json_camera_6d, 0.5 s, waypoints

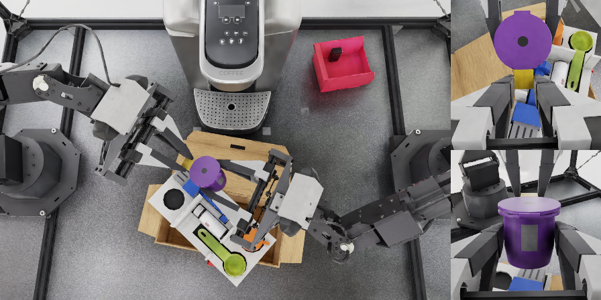R -19 43 544, -90 -38 21, 43 -87 24, 40. L -65 17 536, 75 51 43, -44 86 -26, 16. Camera 815, -2 -27 -96
{"right": {"position": [-0.019, 0.043, 0.544], "rotation": [-0.096, -0.306, -0.947, 0.427, -0.872, 0.238], "gripper": 0.040}, "left": {"position": [-0.065, 0.017, 0.536], "rotation": [0.499, -0.005, -0.866, -0.436, 0.863, -0.256], "gripper": 0.016}}

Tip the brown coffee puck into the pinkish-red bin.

{"right": {"position": [-0.017, 0.046, 0.549], "rotation": [-0.109, -0.309, -0.945, 0.427, -0.873, 0.237], "gripper": 0.030}, "left": {"position": [-0.046, 0.013, 0.480], "rotation": [0.612, 0.084, -0.787, -0.436, 0.865, -0.247], "gripper": 0.001}}
